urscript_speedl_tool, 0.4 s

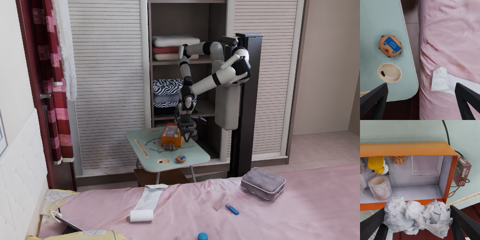R -9 695 1900, -23 97 -8, -13 -11 -99, 67. L 27 668 1565, -1 100 0, 21 0 -98, 79. Camera 851, 0 34 94, 100 0 0

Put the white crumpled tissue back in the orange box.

speedl(in_tool([-0.041, 0.010, 0.070, -0.03, -0.01, -0.01]), a=5) # right
rq_move(77) # right
speedl(in_tool([0.000, 0.000, 0.000, 0.00, 0.00, 0.00]), a=5) # left
rq_move(29) # left
